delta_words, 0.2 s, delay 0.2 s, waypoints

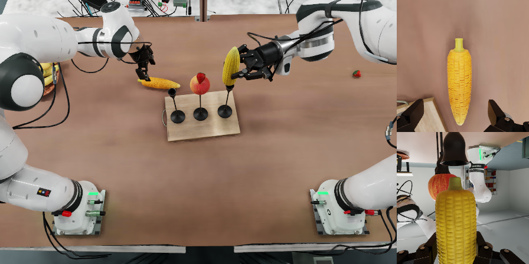R 96 681 491, -91 0 -41, 41 0 -91, 53. L -236 919 653, 17 98 -3, 15 1 99, 89. Camera 1030, -2 93 36, 100 2 0

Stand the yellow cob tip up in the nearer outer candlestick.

R right 2 up 1 near 1 cw 1 tipright 1 close 40 L left 1 up 2 near 1 tipright 1 close 1
